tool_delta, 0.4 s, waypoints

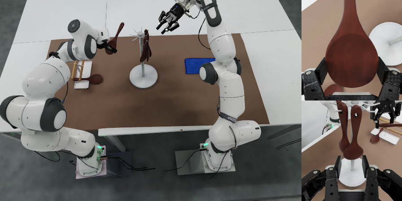R 40 789 833, -70 46 -55, -63 -2 78, 42. L -270 898 795, 27 88 38, 80 1 -60, 76. Camera 1156, -2 90 43, 100 2 0

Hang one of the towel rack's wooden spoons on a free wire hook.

R501500500500500500501 L505504496498502501459
